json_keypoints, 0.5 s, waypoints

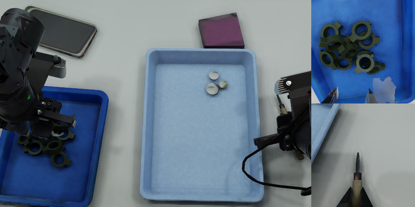R 420 -221 11, 70 17 -70, 23 -97 -2, 10. L 366 197 86, -2 -3 -100, -28 -96 3, 37. Camera 12 -18 860, 46 3 -89, 0 -100 -3
{"right": {"points": [336.3, -241.8, 94.9, 416.6, -206.5, 11.6, 423.3, -235.6, 11.2]}, "left": {"points": [368.1, 200.8, 206.3, 357.6, 170.0, 87.4, 373.8, 224.6, 85.5]}}

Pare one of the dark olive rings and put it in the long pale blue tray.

{"right": {"points": [333.4, -260.3, 135.5, 416.0, -214.9, 60.5, 422.9, -233.7, 59.5]}, "left": {"points": [381.8, 223.8, 189.9, 364.5, 165.2, 83.0, 381.9, 215.8, 67.0]}}
